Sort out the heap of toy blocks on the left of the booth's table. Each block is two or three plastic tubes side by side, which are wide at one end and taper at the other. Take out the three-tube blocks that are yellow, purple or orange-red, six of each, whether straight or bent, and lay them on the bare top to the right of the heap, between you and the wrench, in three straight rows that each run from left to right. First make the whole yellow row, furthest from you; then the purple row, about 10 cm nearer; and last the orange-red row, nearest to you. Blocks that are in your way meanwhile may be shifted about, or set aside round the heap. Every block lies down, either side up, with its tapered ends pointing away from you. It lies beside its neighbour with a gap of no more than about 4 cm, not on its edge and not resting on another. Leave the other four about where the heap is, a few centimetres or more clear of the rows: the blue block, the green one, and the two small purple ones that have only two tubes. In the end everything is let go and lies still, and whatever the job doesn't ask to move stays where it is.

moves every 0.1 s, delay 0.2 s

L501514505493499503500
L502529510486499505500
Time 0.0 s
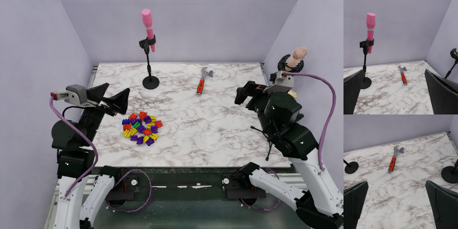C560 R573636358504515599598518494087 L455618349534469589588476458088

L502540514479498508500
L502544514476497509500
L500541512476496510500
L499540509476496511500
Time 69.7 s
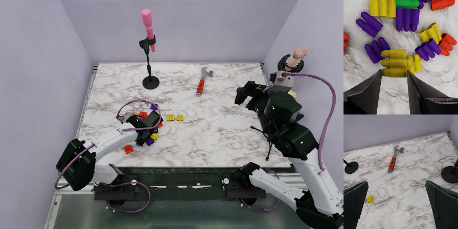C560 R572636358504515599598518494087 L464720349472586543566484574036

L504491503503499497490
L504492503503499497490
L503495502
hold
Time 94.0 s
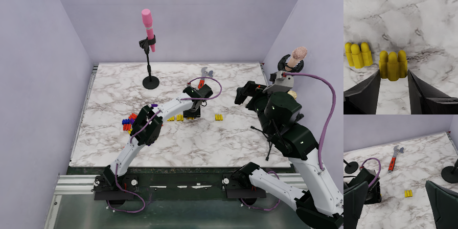C560 R572636358504515599598518494087 L527727382501593537600500499038

L501514504505498502490
L502511505505498501490
L502512504505498501490
L501513503505498502490
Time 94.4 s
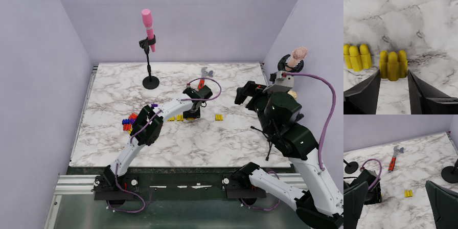C560 R572636358504515599598518494087 L527729382501592538600499500038

L501511504505498502490
L502509504505498502490
L501508504505498502490
L501507503504498502490
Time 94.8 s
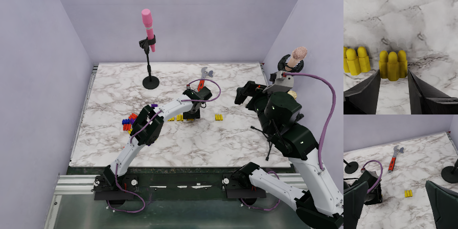C560 R572636358504515599598518494087 L527731382501592538600499500038

L500508503504498502490
L500508502504498502490
L500508502504498502490
L500506502503499502490
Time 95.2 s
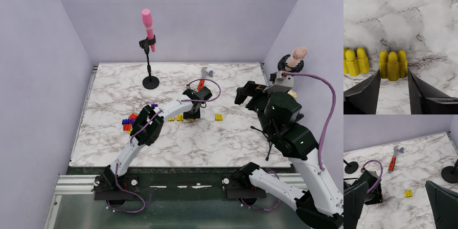C560 R572636358504515599598518494087 L527732383500592539600499501038

L501503502503499502490
L500501502
hold
hold
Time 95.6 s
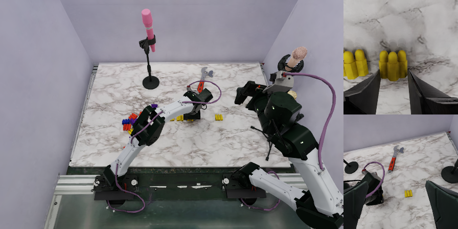C560 R572636358504515599598518494087 L527733383498591542600501501038

hold
hold
hold
L500499500499501499517
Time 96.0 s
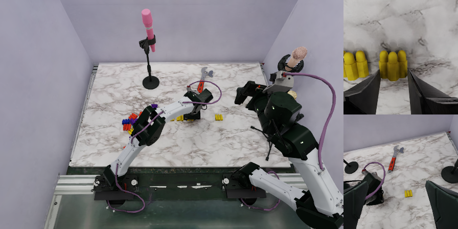C560 R572636358504515599598518494087 L527733383498591542600502502038

L500499500499501499517
L500499500499501499515
hold
L502491501
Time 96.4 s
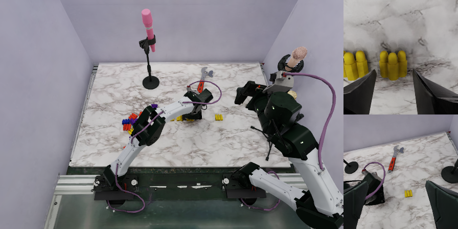C560 R572636358504515599598518494087 L527733383498591542600502502053

L504483502
L503469501
L500459499
L484463488498504501500
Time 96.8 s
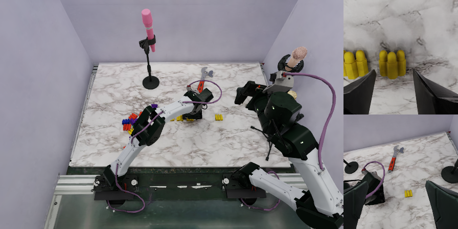C560 R572636358504515599598518494087 L528730384499590543600500502053

L470469479498507502500
L460469472498510502500
L473464483501508498500
L479461491505509493500
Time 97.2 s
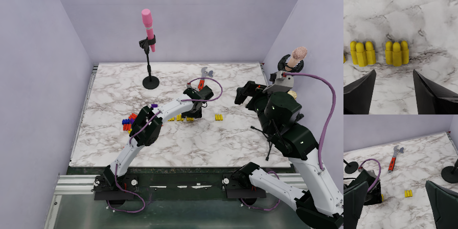C560 R572636358504515599598518494087 L521726378495592539600506497053

L477470490505510493500
L466482481503512495500
L465481481503513495500
L468478484505514493500
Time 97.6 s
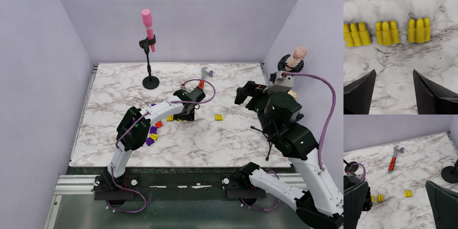C560 R572636358504515599598518494087 L511721372500592539599505490053

L471478485506514493500
L470480484506515493500
L469483483505515494500
L469485483505515495500
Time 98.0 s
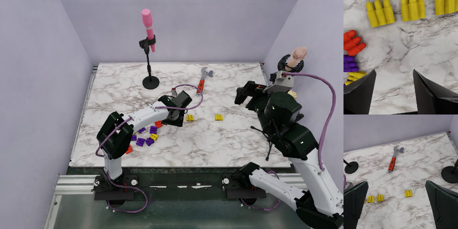C560 R572636358504515599598518494087 L499718365506591541598503479053

L468486483505515495500
L470488483505514495500
L472489484505513495500
L480491488504512496500
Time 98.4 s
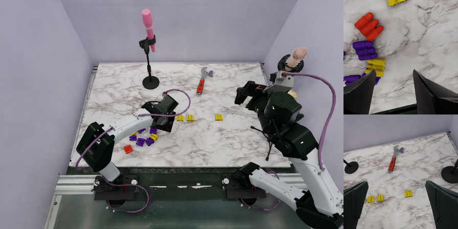C560 R572636358504515599598518494087 L486716358513590542595501468053

L486496491504511496500
L490502494503509497500
L491506495503508497500
L493503497503507497500
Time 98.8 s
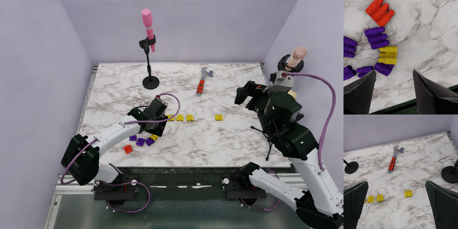C560 R572636358504515599598518494087 L479716354518589542592501460053

L496500499504506496500
L498498500504505496500
L498498500504505496500
L497499500503504496500
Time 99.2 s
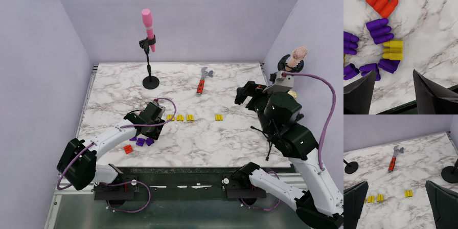C560 R572636358504515599598518494087 L476718352519589542590501457053

L497499500503504496500
L499498501503503496500
L502496501503503496500
L504495502503503496500
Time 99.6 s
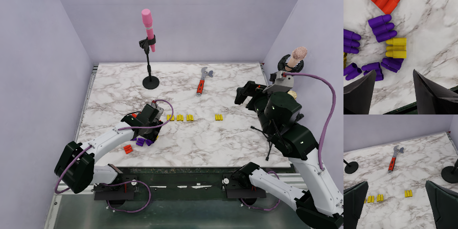C560 R572636358504515599598518494087 L474720351520588542589501455053

L504495503502502497500
L503495502502502497500
L503495502502502497500
L503495502502502497500
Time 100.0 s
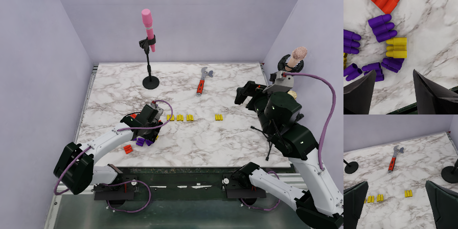C560 R572636358504515599598518494087 L474720351521588543589501454053

L502496502
hold
hold
L500502499
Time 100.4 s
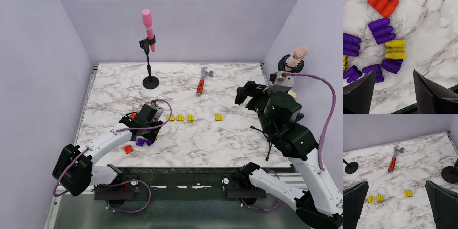C560 R572636358504515599598518494087 L475718352524586544588500453053

hold
hold
hold
hold
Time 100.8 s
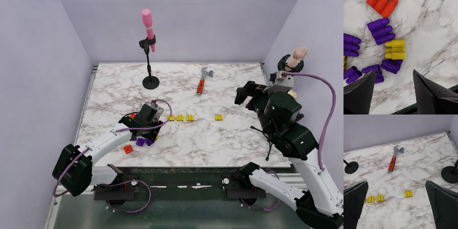C560 R572636358504515599598518494087 L475719352524587544588499452053

L501509502
L502517503500499501500
L502517503
L502519504
L503517506
L503516506
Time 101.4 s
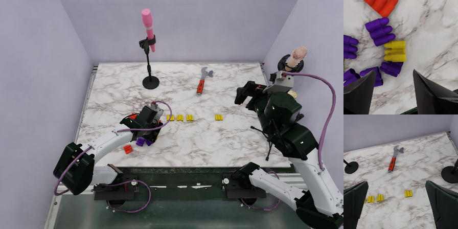C560 R572636358504515599598518494087 L475723352524587543588500452053

L502515504
L502513504
L502512504
L502512504
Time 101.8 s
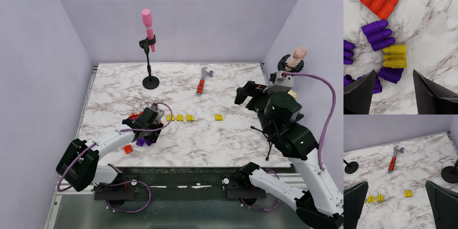C560 R572636358504515599598518494087 L475726353524587544588499452053

L501513503
L501511503
L500509502
L500506502
